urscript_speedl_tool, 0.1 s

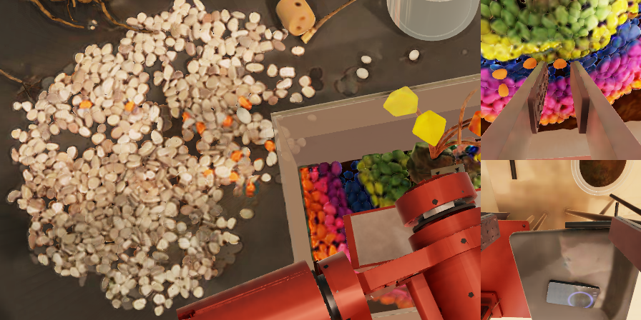R 447 989 55, -3 100 -1, 100 3 -4, 94. L 59 1061 226, 12 99 11, 98 -13 13, 18. Camera 1106, -13 95 28, 99 13 0

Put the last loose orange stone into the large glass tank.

speedl(in_tool([0.000, 0.000, 0.000, 0.00, 0.00, 0.00]), a=5) # right
rq_move(0) # right
speedl(in_tool([0.000, 0.000, 0.000, 0.00, 0.00, 0.00]), a=5) # left
rq_move(190) # left
